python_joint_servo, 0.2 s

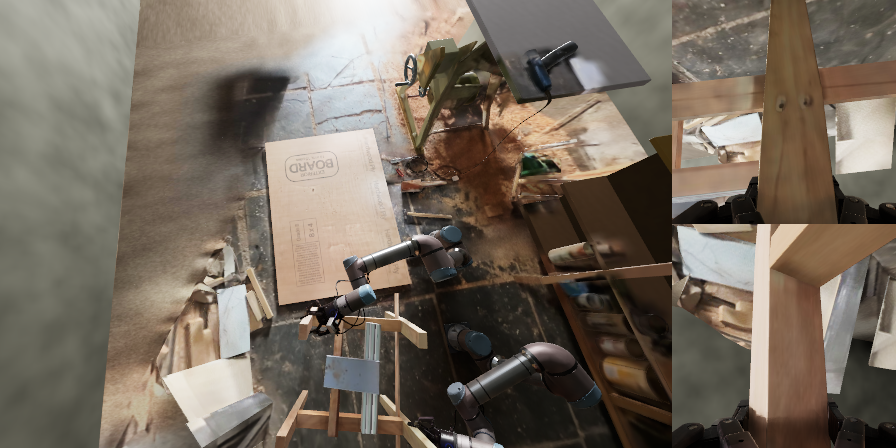R joints 105 -48 43 -158 -85 -5, 883 95 542, 90 33 -28, -36 93 -7, 63. L joints 116 -100 114 -163 -121 24, 499 546 472, 90 -14 -42, 20 97 10, 54. Camera 745 5 1651, -3 -30 -95, -99 10 0
right.servo_j([1.834, -0.835, 0.755, -2.766, -1.488, -0.088])
right.gripper.move(0.063)
left.servo_j([2.021, -1.752, 1.984, -2.850, -2.110, 0.419])
left.gripper.move(0.054)

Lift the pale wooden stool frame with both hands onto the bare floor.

right.servo_j([1.837, -0.827, 0.783, -2.800, -1.492, -0.084])
right.gripper.move(0.022)
left.servo_j([2.027, -1.741, 2.009, -2.885, -2.119, 0.425])
left.gripper.move(0.014)
